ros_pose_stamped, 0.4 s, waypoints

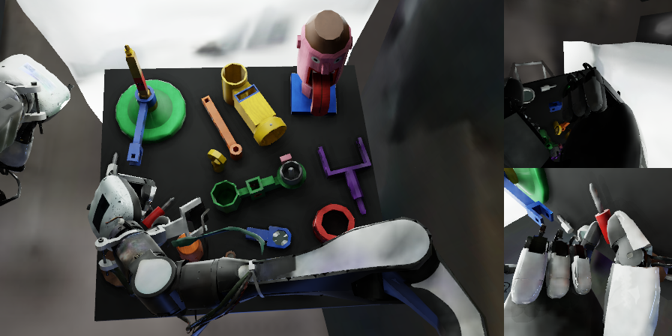R 398 150 34, -1 -1 -100, -70 -71 1, 14, tips 43 86 59, 44 47 64, 24 70 -1, 38 69 -17, 50 68 -32. L 488 320 159, -24 16 -96, 94 -20 -27, 74, tips 21 -116 78, 19 -15 80, 20 -72 15, 37 -71 4, 53 -69 -8. Camera 150 -3 854, 37 -2 -93, -3 -100 0
right_pose: {position: {x: 0.3980, y: 0.1497, z: 0.0336}, orientation: {x: 0.925, y: -0.380, z: -0.005, w: 0.006}}
right_gripper: {position: 0.0142}
right_thumb: {thumb_x: 0.0427, thumb_y: 0.0862, thumb_z: 0.0589}
right_index: {index_x: 0.0440, index_y: 0.0473, index_z: 0.0642}
right_middle: {middle_x: 0.0237, middle_y: 0.0695, middle_z: -0.0009}
right_ring: {ring_x: 0.0380, ring_y: 0.0695, ring_z: -0.0165}
right_little: {little_x: 0.0498, little_y: 0.0679, little_z: -0.0320}
left_pose: {position: {x: 0.4882, y: 0.3197, z: 0.1595}, orientation: {x: -0.775, y: -0.615, z: 0.045, w: 0.140}}
left_gripper: {position: 0.0743}
left_thumb: {thumb_x: 0.0206, thumb_y: -0.1157, thumb_z: 0.0784}
left_index: {index_x: 0.0191, index_y: -0.0155, index_z: 0.0805}
left_middle: {middle_x: 0.0202, middle_y: -0.0723, middle_z: 0.0152}
left_ring: {ring_x: 0.0370, ring_y: -0.0707, ring_z: 0.0036}
left_little: {little_x: 0.0532, little_y: -0.0686, little_z: -0.0079}

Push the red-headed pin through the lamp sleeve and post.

right_pose: {position: {x: 0.3755, y: 0.1627, z: 0.0483}, orientation: {x: 0.938, y: -0.331, z: 0.099, w: 0.007}}
right_gripper: {position: 0.0000}
right_thumb: {thumb_x: 0.0427, thumb_y: 0.0863, thumb_z: 0.0590}
left_pose: {position: {x: 0.4734, y: 0.2291, z: 0.1691}, orientation: {x: -0.777, y: -0.571, z: 0.108, w: 0.243}}
left_gripper: {position: 0.0511}
left_thumb: {thumb_x: 0.0217, thumb_y: -0.1070, thumb_z: 0.0778}
left_index: {index_x: 0.0207, index_y: -0.0243, index_z: 0.0799}
